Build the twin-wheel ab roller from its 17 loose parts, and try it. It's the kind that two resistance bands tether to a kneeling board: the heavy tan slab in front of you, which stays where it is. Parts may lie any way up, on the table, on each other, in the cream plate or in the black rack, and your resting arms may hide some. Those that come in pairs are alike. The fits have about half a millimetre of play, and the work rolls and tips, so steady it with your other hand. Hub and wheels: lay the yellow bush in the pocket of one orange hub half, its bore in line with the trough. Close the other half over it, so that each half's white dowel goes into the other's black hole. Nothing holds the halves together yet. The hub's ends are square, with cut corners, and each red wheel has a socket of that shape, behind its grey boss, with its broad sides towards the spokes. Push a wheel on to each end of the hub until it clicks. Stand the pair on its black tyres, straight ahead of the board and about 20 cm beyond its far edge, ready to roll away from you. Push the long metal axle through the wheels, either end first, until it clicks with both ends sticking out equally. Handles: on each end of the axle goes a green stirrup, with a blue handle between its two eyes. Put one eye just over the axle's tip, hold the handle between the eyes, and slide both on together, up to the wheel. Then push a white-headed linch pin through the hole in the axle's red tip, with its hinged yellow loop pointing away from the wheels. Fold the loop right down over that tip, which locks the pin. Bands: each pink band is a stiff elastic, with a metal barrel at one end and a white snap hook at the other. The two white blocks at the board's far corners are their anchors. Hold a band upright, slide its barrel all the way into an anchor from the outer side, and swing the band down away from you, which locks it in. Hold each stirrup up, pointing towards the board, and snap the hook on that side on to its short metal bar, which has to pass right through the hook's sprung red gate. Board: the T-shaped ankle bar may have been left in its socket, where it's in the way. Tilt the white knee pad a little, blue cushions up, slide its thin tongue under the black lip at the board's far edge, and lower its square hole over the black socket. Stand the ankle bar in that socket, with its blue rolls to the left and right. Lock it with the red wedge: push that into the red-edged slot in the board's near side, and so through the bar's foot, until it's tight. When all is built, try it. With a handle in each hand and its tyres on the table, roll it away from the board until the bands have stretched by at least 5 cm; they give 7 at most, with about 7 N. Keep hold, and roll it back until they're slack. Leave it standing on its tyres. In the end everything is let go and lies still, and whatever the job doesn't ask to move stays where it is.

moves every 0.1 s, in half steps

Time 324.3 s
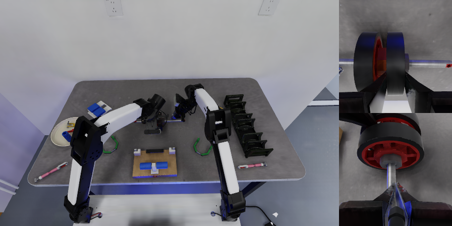C549 R497689402431571484497519598000 L471683396498588547400500495024

R489502491
R489502491
R489502491498498505500
R488500489498498505500
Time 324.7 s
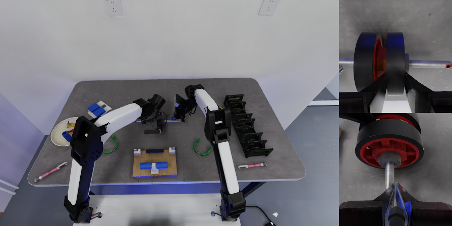C549 R497690402431571485497519598000 L471683396498588547400500495024

R488498489496498506500
R488492489496498506500
R488492489496498506500
R486492490496498506500
R486492490496498506500
R486492490496498506500
